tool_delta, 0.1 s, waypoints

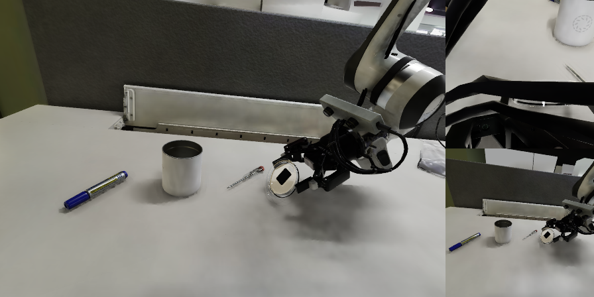R 160 251 391, -84 47 -27, -30 0 95, 84. Camera 311, 5 45 89, 99 -11 0

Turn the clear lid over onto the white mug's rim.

R478505504499499499483
